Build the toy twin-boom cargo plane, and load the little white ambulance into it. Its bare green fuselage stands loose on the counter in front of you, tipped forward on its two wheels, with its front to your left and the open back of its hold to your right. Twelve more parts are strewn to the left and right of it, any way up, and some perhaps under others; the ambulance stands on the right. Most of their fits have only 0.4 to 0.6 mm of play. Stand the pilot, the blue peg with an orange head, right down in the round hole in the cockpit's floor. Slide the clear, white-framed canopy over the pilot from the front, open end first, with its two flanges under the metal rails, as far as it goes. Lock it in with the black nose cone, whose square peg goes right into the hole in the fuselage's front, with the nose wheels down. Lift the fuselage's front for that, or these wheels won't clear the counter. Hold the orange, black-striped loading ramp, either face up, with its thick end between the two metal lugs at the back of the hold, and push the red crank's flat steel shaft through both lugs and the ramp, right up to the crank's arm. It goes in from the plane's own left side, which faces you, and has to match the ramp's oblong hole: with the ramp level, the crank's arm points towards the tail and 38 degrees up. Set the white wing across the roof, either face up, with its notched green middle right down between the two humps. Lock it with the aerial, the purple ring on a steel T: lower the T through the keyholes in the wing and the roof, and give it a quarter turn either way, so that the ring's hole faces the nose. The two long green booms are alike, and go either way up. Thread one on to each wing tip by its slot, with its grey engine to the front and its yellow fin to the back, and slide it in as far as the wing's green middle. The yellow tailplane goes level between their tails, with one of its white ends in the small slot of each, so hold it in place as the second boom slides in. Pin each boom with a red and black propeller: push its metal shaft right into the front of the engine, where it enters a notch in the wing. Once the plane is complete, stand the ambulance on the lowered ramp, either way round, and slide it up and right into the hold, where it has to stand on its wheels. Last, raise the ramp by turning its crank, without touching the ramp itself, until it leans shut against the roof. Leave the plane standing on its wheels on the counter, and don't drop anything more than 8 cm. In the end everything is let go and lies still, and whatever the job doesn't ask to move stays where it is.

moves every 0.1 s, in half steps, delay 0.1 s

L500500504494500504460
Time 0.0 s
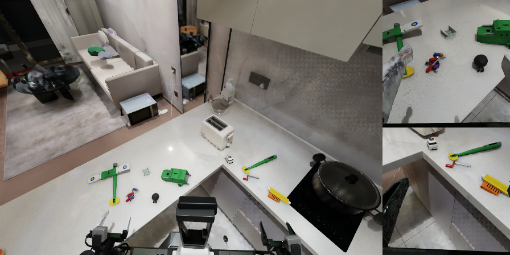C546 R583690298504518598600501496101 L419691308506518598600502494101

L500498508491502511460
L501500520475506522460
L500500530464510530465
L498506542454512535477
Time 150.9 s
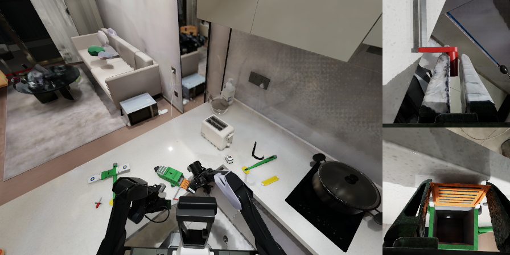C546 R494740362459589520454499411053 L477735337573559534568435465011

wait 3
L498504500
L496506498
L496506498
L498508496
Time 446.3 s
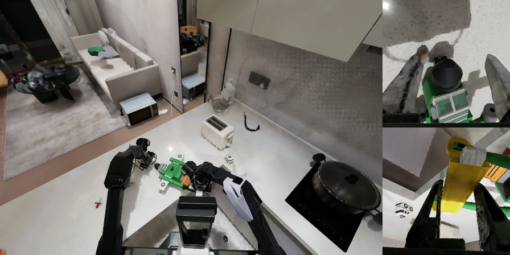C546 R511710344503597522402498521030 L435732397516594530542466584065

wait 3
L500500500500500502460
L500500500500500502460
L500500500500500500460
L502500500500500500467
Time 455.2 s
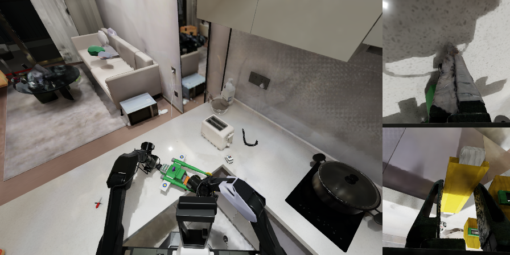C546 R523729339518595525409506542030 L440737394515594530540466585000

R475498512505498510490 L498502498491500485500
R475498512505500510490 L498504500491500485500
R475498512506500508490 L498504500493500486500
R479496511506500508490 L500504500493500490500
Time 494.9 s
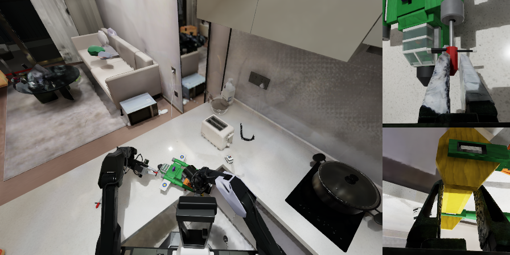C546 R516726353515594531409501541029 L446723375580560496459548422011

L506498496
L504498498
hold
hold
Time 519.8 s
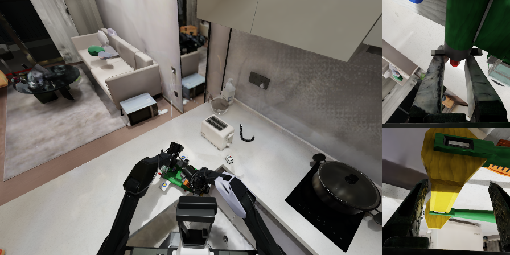C546 R514725353513594532408499539062 L469723400492580559460552424022

R512504497 L488504503
R506494496 L488498497
R502486496 L490494493498496502500
R500466492500502500500 L489474485
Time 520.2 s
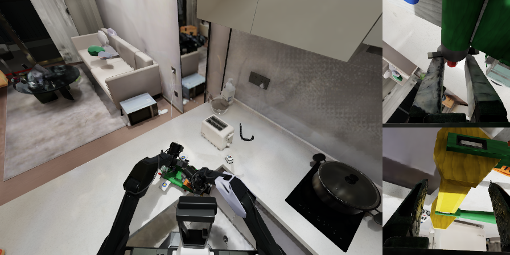C546 R515725352515594531408502540062 L468724399491581558460551424022

R498448492502504502500 L489452481
R508442506503518512500 L464434474508492496500
R519446519503532518500 L442430469510488493500
R540458538504550526500 L414432461512484493500
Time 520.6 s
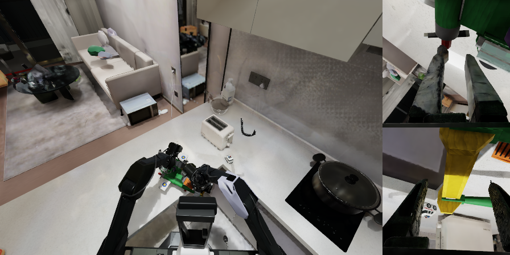C546 R516718352515594530412498548062 L466717394491581558462551423022

R553468549506560530500 L395432458514482493500
R561478554506564530500 L387436453514480493500
R561484554504564530500 L389436452514480491500
R563490554504564530500 L389436452514480491500
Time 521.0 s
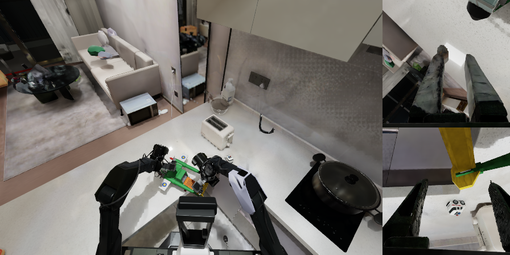C546 R525713360507596527441482578062 L448706385489577563472558424022

R563494554504566530500 L389434452514480491500
R565498554504566530500 L389434452514480491500
R565502554504564530500 L389436452514480491500
R565508554504564528500 L395440454514482493500
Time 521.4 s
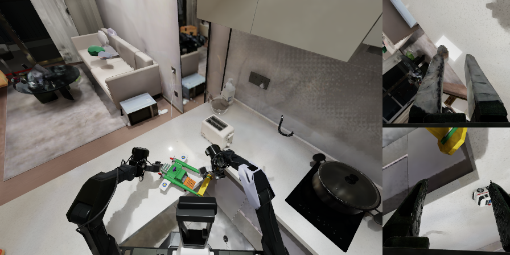C546 R536713369499596528487472595062 L430695376487573567484565426022

R565512554502564530500 L399442456514482495500
R565520554502562530500 L424456466510484495500
R567526554502564530500 L447470477508488498500
R567534554502564530500 L473486490504494500500
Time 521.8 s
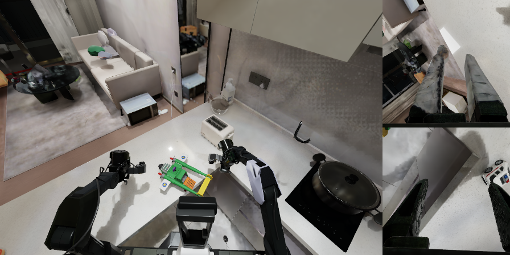C546 R547714380492594532535473589062 L415686369484569570494570429022

R567538554502562530500 L486494495
R567546552500562532500 L492494498
R569550552500562532500 L492494500
R567556550500556530500 L492494500
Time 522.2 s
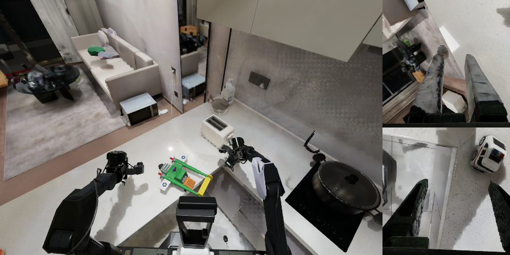C546 R558720390486591539576484564062 L413686368483569570494571429022

R563558546500552530500 L492494498
R546550531499538522500 L494494498
R531540518499524512500 L496496500
R512522507498510504500
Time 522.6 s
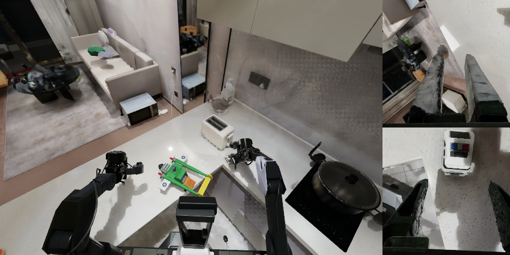C546 R569728398484588545593499536062 L412686368483569571495571430022

R500510502
R498504500
hold
hold
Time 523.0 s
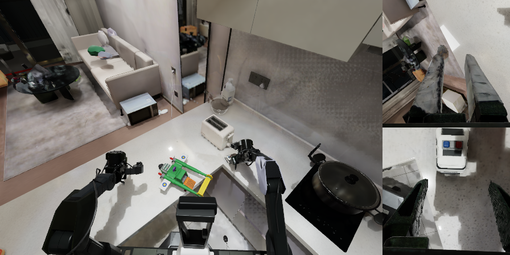C546 R570730399484588545594500533062 L412686368483569571495571430022

R492508504502498502500
R488516507504498502500
R483532513504496502500
R479546513504496502500
R483546515
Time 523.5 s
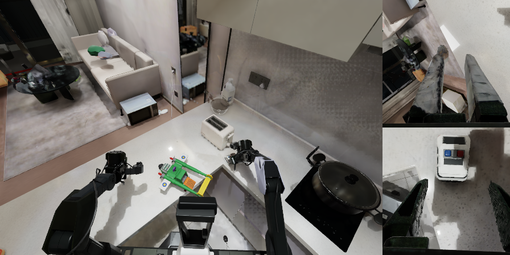C546 R568732401483586548594500534062 L412686368482569571495571430022

R489542515
R493532510
R494522508
R494514502
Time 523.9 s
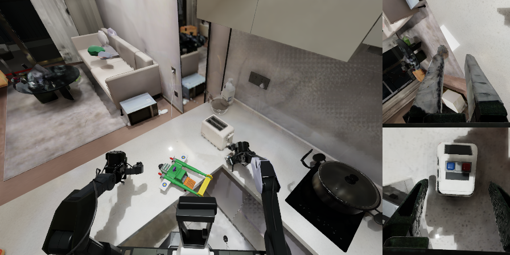C546 R567738404482586549594500535062 L412686368482569571495571430022

R496506500
R496502500
hold
hold
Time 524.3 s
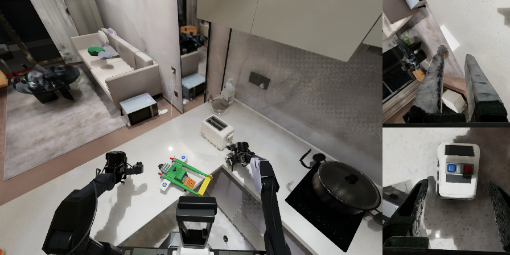C546 R566739405482586548594500535062 L412686368482569571495571430022

R498500498
R498500498
hold
R498500500500500500465
R500500500500500500465
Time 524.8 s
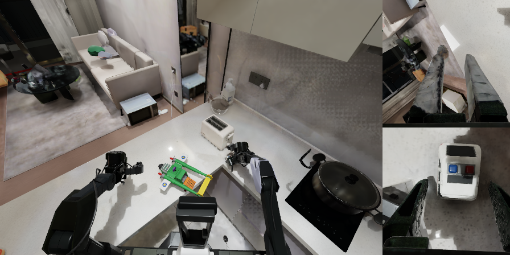C546 R566739404482586548594500535056 L412686368482569571495571430022

R500500500500500500477
R500500500500500500488
R500500500500500500488
R500500500500500500488
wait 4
R500492498
R500482498
R492456492500498500490
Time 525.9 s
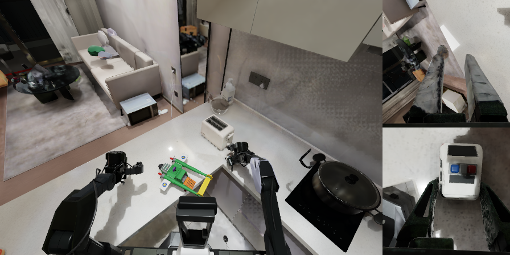C546 R566739404482586548594500535040 L412686368482569571495571430022

R483428491502494498490
R459400480504486498490
R438386470506480500490
R417386457504474500490
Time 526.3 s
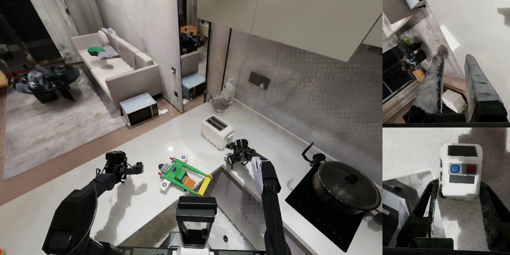C546 R561729400480587544592501540040 L412686368482569571495571430022

R407390447504470498490
R398402440504468498490
R394412436504466498490
R390434432502464498490
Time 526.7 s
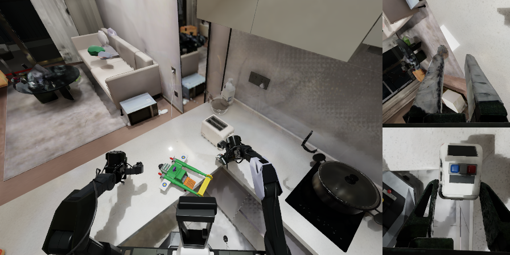C546 R544713389473588539582500557040 L412686368482569571495571430022

R386452429500464498490
R383478425500462498490
R381496425500462498490
R387522427500464498490
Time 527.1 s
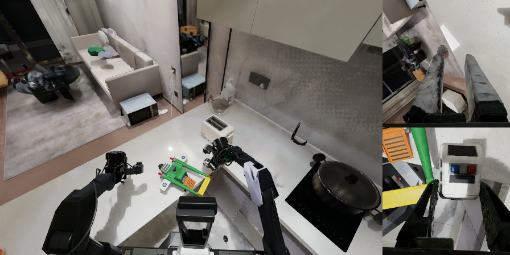C546 R524707376466589531566499575040 L412686368482569571495571430022

R394542428498466498490
R420558443498474498490
R443566459498480498490
R473552480498490498490
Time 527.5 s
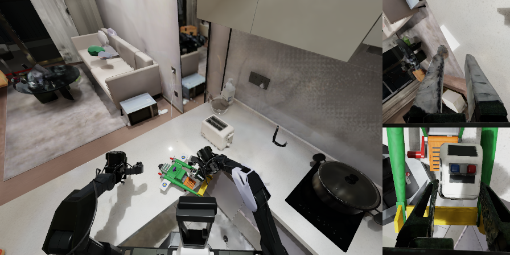C546 R506714364461589523550499586040 L412686368482569571495571430022

R490534493
R496516498
R498504502
hold
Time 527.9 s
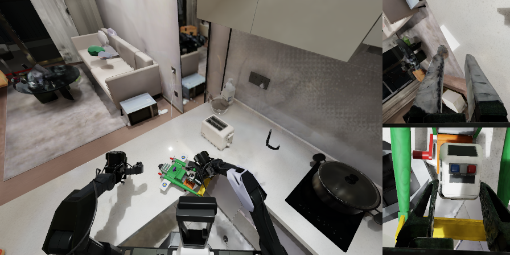C546 R504720362462590521548500588040 L412686368482569571495571430022

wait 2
R496504502502502502490
R490510505504504502490
R486518503
R482522503
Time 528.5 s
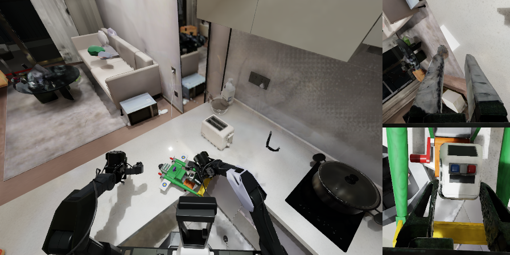C546 R503721363461589523549499587040 L412686368482569571495571430022

R484528503
R488530505
R490528505
R490526505
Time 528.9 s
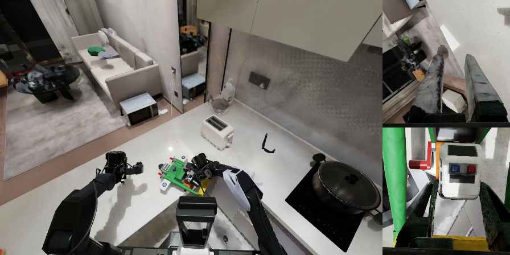C546 R501725364461589523549499587040 L412686368482569571495571430022

R490522505
R492518504
R494510502
R498504502
